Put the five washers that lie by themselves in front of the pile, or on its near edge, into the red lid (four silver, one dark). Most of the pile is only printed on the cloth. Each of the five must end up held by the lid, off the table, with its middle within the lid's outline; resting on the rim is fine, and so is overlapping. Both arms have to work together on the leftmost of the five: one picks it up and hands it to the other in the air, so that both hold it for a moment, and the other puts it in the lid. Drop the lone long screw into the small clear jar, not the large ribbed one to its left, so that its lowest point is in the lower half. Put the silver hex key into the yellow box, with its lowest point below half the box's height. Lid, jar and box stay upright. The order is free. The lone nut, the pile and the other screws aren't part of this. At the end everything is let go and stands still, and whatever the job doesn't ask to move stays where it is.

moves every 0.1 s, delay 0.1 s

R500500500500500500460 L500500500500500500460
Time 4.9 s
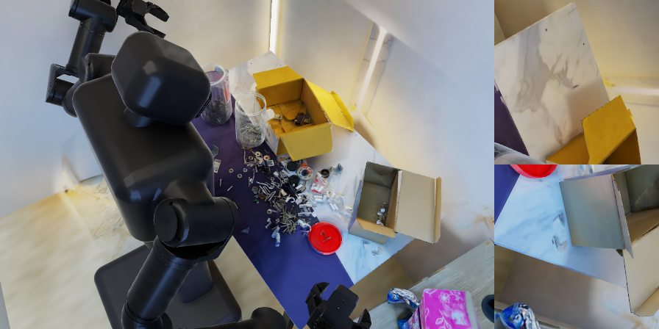C556 R558741318551558563579499438094e445722291 L435712529581558500502497400095e367716458

R500500500500500500460 L500500500500500500460
R500500500500500500460 L500500500500500500460
R500500500500500500460 L500500500500500500460
R500500500500500500467 L500500500500500500466
R500500500500500500477 L500500500500500500476
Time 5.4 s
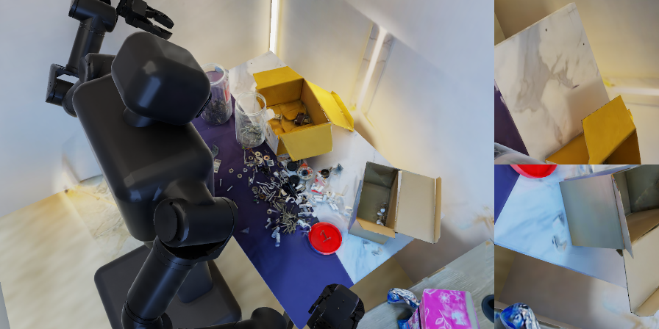C556 R558741318551558563579499438039e445722291 L435712529581558500502497400039e367716458

R500500500500500500488 L500500500500500500487
L500500500500500500495
hold
hold
hold
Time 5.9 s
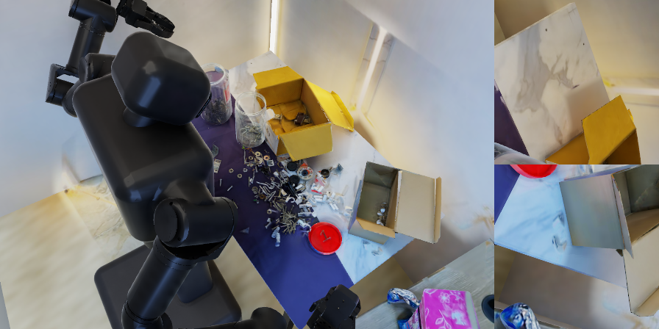C556 R558741318551558563579499438027e445722291 L435712529581558500502497400027e367716458

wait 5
R500501503e501501500
R501502511501498501500e504503501
R502505523502495501500e509505502
R503506535503493501500e514508503
R502509545503491502500e518510504
R500509554503489503500e522511505
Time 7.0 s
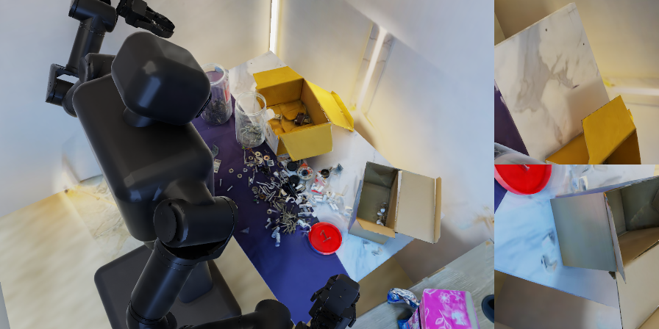C556 R559744330544558569584502445027e450725292 L435712529581558500502497400027e367716458

R497507563503486503500e526512507
R494506569503485503500e529513508
R489505574502483503500e530512509
R483503576501482502500e532511510
R478502576500481501500e533510511
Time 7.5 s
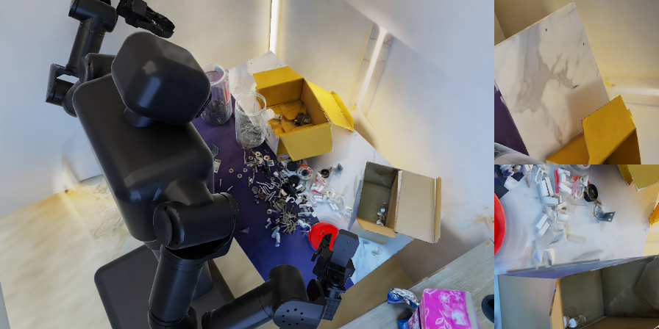C556 R555747364521557579595508469027e463730296 L435712529581558500502497400027e367716458

R472502573499480501500e533508512
R467501569497480500500e534507512
R463503563496480499500e534505512
R459503556495480498500e533503512
R457506547493481498500e533501511
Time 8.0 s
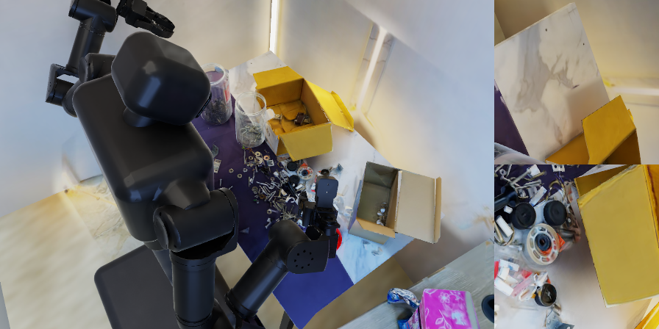C556 R539750397494563578600507502027e479733301 L435712529581558500502497400027e367716458

R456508540492482497500e532499511
R456509532492482496500e530498510
R458511523492483496500e528496508
R462514515491485495500e526495507
R465515509491487495500e523495506
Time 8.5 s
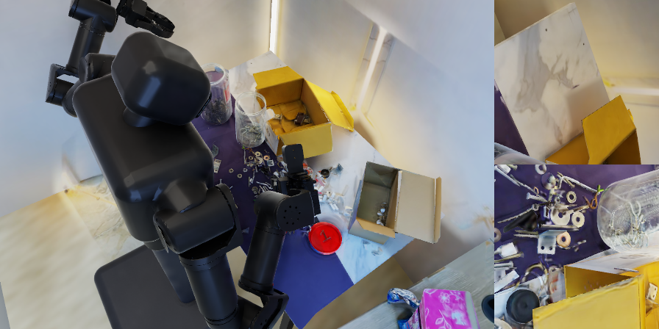C556 R517756412478576561595503531027e495732305 L435712529581558500502497400027e367716458

R468515504491488495500e521494505
R474515499492489495500e519494504
R478513497493491495500e516494502
R483512495494493496500e513495502
R486510495495494497500e510496501
